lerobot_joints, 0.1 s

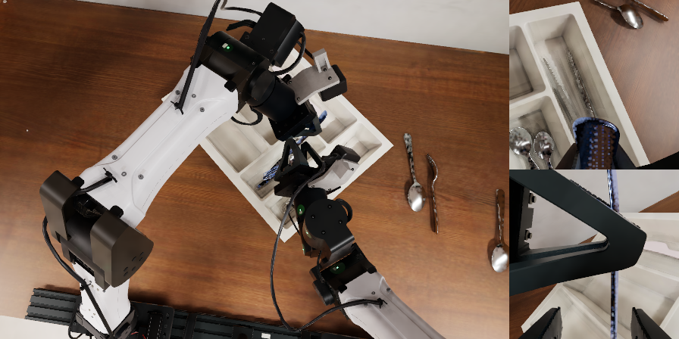R joints 38 85 28 45 20 41, 360 -45 186, 94 28 -20, 12 -80 -59, 37. L joints -28 122 117 -62 37 24, 393 -66 208, -2 -68 -74, -85 -38 37, 16. Camera 152 6 747, 26 4 -96, 15 -99 0
{"right_j1.pos": 37.7, "right_j2.pos": 84.8, "right_j3.pos": 28.0, "right_j4.pos": 45.2, "right_j5.pos": 20.2, "right_j6.pos": 40.7, "right_grip.pos": 40, "left_j1.pos": -28.4, "left_j2.pos": 121.8, "left_j3.pos": 117.2, "left_j4.pos": -62.3, "left_j5.pos": 36.7, "left_j6.pos": 24.0, "left_grip.pos": 17}

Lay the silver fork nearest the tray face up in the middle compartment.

{"right_j1.pos": 38.6, "right_j2.pos": 81.5, "right_j3.pos": 26.1, "right_j4.pos": 43.0, "right_j5.pos": 21.3, "right_j6.pos": 40.7, "right_grip.pos": 41, "left_j1.pos": -28.5, "left_j2.pos": 120.5, "left_j3.pos": 116.7, "left_j4.pos": -61.8, "left_j5.pos": 36.6, "left_j6.pos": 22.5, "left_grip.pos": 0}
